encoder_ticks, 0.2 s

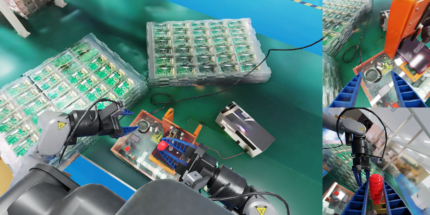R joints -11 -27 23 -124 83 -50 -15, 263 97 357, 6 100 0, 74 -5 67, 28. L joints 20 28 28 -129 -103 -69 -44, 323 270 218, 64 -51 -57, -61 -79 2, 59. Camera 109 18 917, 41 23 -88, 50 -87 0
1926,1736,2310,640,2989,1474,1879,28,2281,2370,2363,579,875,1261,1546,59

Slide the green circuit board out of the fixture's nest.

1900,1723,2306,635,2989,1479,2015,0,2265,2386,2346,615,915,1246,1601,58
